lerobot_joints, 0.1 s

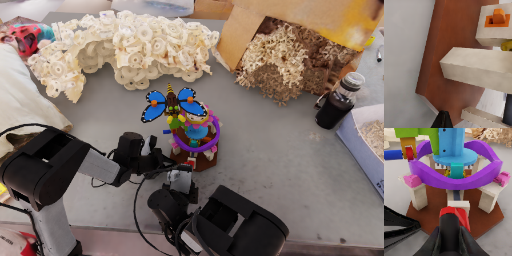R joints 58 100 21 52 57 21, 291 -33 82, 97 -3 -24, -2 -100 3, 16. L joints -17 109 36 33 36 -58, 350 21 19, 42 -74 -53, 18 -50 85, 0. Camera -48 -95 761, 60 7 -80, 12 -99 0
{"right_j1.pos": 57.9, "right_j2.pos": 100.2, "right_j3.pos": 21.4, "right_j4.pos": 52.4, "right_j5.pos": 56.6, "right_j6.pos": 20.9, "right_grip.pos": 17, "left_j1.pos": -17.0, "left_j2.pos": 109.2, "left_j3.pos": 36.2, "left_j4.pos": 32.6, "left_j5.pos": 35.8, "left_j6.pos": -58.0, "left_grip.pos": 0}

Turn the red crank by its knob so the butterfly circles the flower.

{"right_j1.pos": 57.7, "right_j2.pos": 99.5, "right_j3.pos": 21.9, "right_j4.pos": 52.6, "right_j5.pos": 61.0, "right_j6.pos": 22.2, "right_grip.pos": 1, "left_j1.pos": -17.0, "left_j2.pos": 110.6, "left_j3.pos": 35.4, "left_j4.pos": 29.3, "left_j5.pos": 34.1, "left_j6.pos": -58.1, "left_grip.pos": 0}
